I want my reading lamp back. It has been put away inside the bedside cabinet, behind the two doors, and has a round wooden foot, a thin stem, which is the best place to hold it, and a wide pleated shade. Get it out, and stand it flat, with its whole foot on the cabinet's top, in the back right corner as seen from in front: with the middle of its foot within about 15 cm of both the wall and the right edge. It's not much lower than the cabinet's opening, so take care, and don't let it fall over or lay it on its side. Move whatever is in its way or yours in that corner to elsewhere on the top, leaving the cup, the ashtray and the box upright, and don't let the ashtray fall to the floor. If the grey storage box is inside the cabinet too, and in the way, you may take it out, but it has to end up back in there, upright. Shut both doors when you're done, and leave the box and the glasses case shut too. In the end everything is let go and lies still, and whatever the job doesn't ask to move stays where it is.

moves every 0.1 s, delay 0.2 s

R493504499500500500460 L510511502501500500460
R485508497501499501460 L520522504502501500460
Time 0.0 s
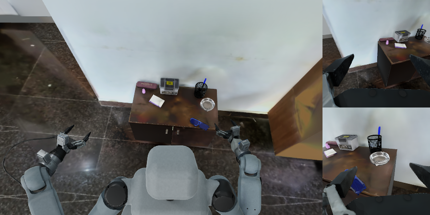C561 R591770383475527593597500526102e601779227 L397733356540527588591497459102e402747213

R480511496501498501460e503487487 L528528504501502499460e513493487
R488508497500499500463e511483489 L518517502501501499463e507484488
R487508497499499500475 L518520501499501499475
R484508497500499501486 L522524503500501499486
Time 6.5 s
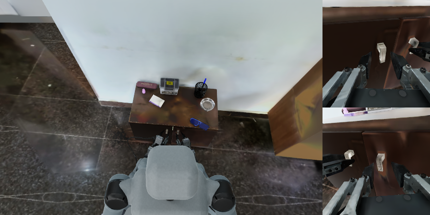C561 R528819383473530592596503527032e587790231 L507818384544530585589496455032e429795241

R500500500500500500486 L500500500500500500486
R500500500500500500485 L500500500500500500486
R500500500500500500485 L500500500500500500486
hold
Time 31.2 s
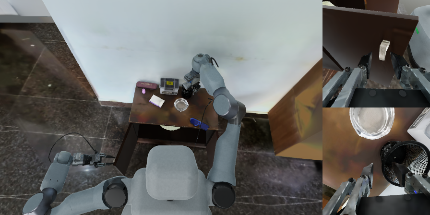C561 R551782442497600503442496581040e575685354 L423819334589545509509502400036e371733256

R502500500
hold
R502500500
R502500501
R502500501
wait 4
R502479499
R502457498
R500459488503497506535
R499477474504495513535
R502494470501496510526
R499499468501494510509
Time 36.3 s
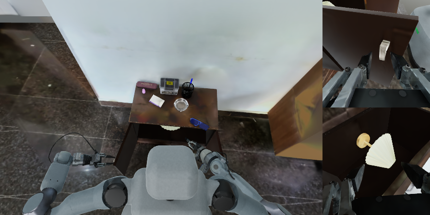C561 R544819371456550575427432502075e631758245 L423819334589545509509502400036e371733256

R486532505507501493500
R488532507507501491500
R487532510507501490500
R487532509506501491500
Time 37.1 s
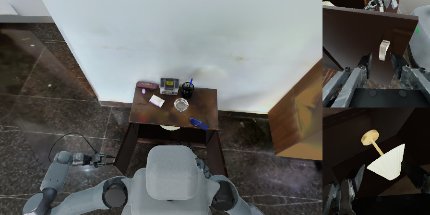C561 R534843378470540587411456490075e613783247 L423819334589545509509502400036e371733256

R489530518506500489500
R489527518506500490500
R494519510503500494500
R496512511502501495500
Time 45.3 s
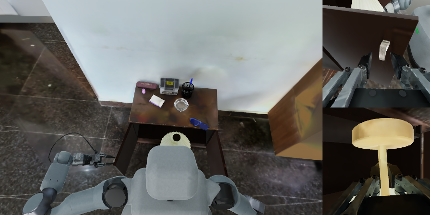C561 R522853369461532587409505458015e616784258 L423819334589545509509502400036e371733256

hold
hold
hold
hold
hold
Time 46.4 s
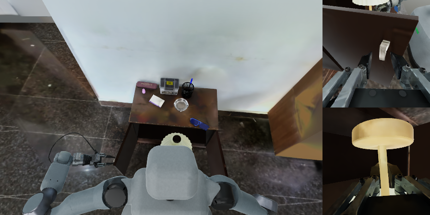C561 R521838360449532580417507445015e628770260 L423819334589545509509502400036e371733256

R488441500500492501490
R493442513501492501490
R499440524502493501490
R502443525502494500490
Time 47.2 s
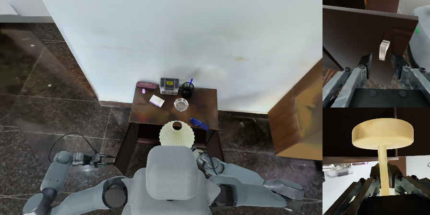C561 R519796365433532567430504428015e644741272 L423819334589545509509502400036e371733256

R515462532
R516473532
R519482532501502500490
R514488522
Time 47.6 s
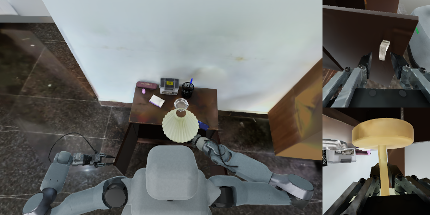C561 R524778376431532565433505426015e646730275 L423819334589545509509502400036e371733256

R516494522
R520497526500502499490
R527494535501504499490
R517495523
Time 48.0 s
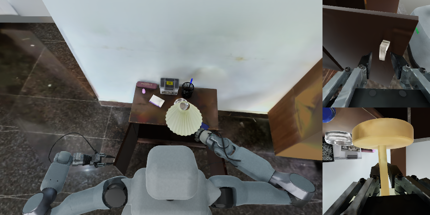C561 R529774385432531566432505427015e646729276 L423819334589545509509502400036e371733256

R518497523501503500490
R521499526
R526499533500503500490
R519499524500503500490
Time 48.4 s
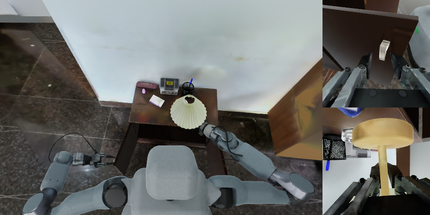C561 R536773394434531568430506429015e646731276 L423819334589545509509502400036e371733256

R519498523500503500490
R522499525500503500490
R528499532501504500490
R520500522
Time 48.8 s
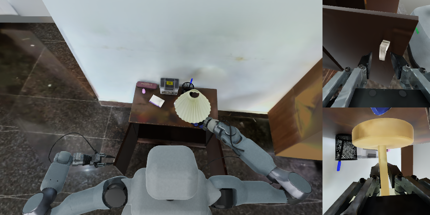C561 R544773403436532570428506431015e645735278 L423819334589545509509502400036e371733256

R520501522500503500490
R523503526
R528503532501503500490
R521502522500503500490
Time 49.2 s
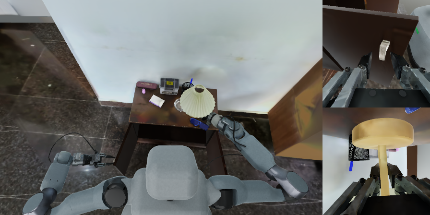C561 R551774412437532571426506433015e644739280 L423819334589545509509502400036e371733256

R520504520500503500490
R522505524500503501490
R528506530500504500490
R520504521
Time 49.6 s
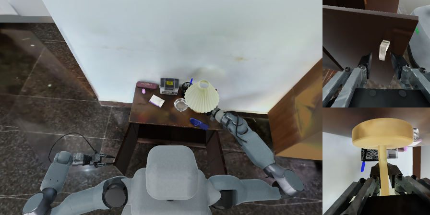C561 R559775421439531573424506435015e643743283 L423819334589545509509502400036e371733256

R518505519
R517507520499502500490
R520508521499503500490
R515505516
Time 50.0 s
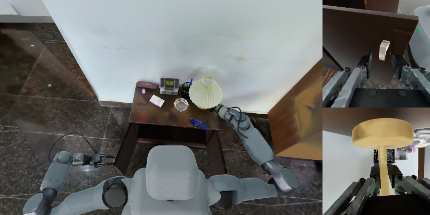C561 R567777429441531575423506437015e641747287 L423819334589545509509502400036e371733256

R510509510
R506510506
R503512504500501501490
R502507503
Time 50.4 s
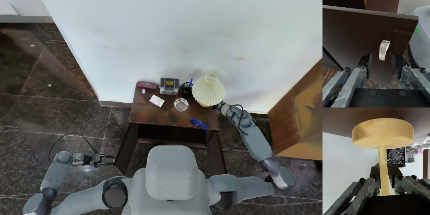C561 R572780434443532576422506438015e640750290 L423819334589545509509502400036e371733256

R501507501
R500507500
R499509499
R499509499
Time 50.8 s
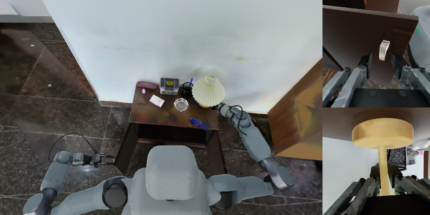C561 R572783434443531576421506438015e639752290 L423819334589545509509502400036e371733256

R499507500
R500505500
R501504500
R501504500
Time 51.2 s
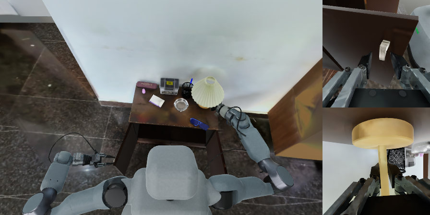C561 R571785434443531576421506438015e639752289 L423819334589545509509502400036e371733256

R501504500
R501504500
R501504500
R501504500
R501503500
R501503500
R501503500
R501503500
R501503500
R501503499
R501503499
R501503499
R501503499
R501503499500500500536
R500503499500500500536
R500500500500500500530
R498492502501499500512
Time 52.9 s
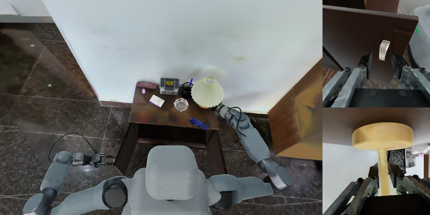C561 R572787434443531576421505439029e639753289 L423819334589545509509502400036e371733256

R498491502
R498492502
R498493501
R497493501
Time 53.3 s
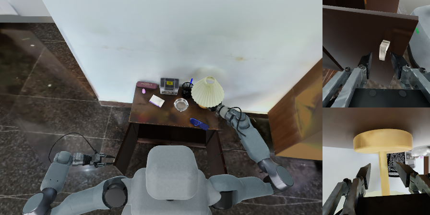C561 R572787433443532576421505439050e639752289 L423819334589545509509502400036e371733256

R506488490
R515483478
R514484483
R510484482502499499460
R512483475501499500460
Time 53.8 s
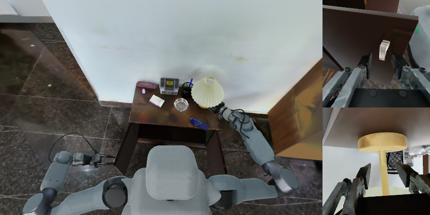C561 R576786429443533576421505439050e642746284 L423819334589545509509502400036e371733256

R518481473501499499460
R512490470500498500479
R509498467498498500493
R508503466496498499500
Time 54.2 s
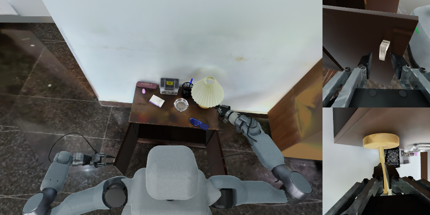C561 R583782419443533575421505439004e646731277 L423819334589545509509502400036e371733256

R506505466495497499500
R505507466495497499500
R505509467495498499500
R504509466495498499500
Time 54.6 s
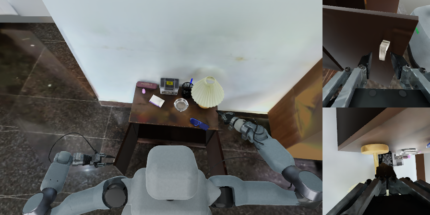C561 R588784405442538572422501437000e646711273 L423819334589545509509502400036e371733256

R504508465495498500500
R505507466496498500500
R505508467496499500500
R504509467496499500500
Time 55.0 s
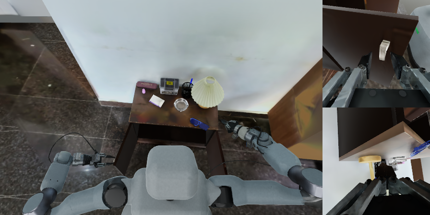C561 R592789392441544568423497436000e643696273 L423819334589545509509502400036e371733256

R503508467496499501500 Le499496503
R504508467496499501500 Le499496503
R504509467495499500500
R504510468496499500500e496492491
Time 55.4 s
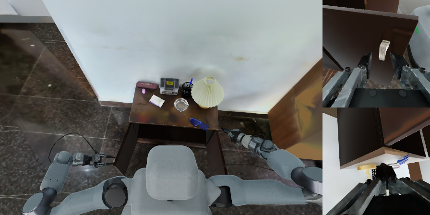C561 R595793378441549565424493436000e640687272 L423819334589545509509502400036e370732256

R504509468496499501500e497496489
R503509469496499502500
R504508470497499501500
R504509469497500500500
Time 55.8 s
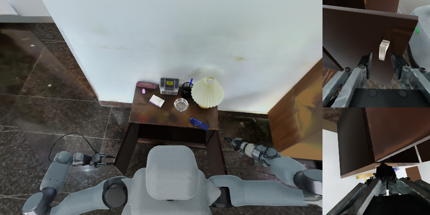C561 R598799364441553560424488436000e639683270 L423819334589545509509502400036e370732256

R504510467496500500500e498497489
R503510468495499501500e499501486
R503509471496499501500
R503510471496500501500
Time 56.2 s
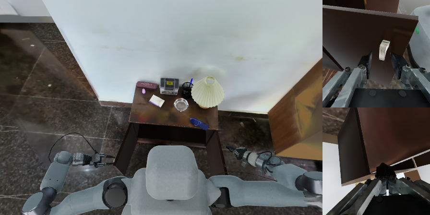C561 R601805350441557556424483437000e637680269 L423819334589545509509502400036e370732256

R503510470496500501500
R501511469496499501500e500503488
R498512468496499501500e501505485
R496511472497501502500
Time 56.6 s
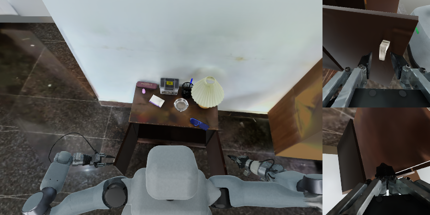C561 R603810337440561552424478438000e637680267 L423819334589545509509502400036e370732256

R484506483 L514500495500496498500
R473501494500501502500 L528501490501492496500
R473497500501500503500e500505486 L529501487500493495500
R472497501502500503500e501507483 L531498492501495496500
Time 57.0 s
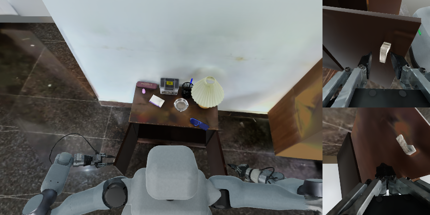C561 R601815327440563550424474441000e637681264 L426819334589543514514502401036e371733253

R469495506503501503500 L534498496501494497500
R463495505503501504500 L539497495501494496500
R461495506503501504500 L540497496501494496500e517517473
R461495508503501504500e503511492 L541498498501494497500e519519473
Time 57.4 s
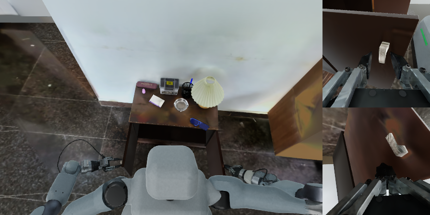C561 R592816326440561551423473442000e637683260 L438820331589539523524503403036e376737242

R460494509503501504500e504513490 L541497500501494496500
R461493512504502504500 L541496503501494496500
R462493514504502504500 L540498505500493497500
R462493514504501504500 L540497507500493497500
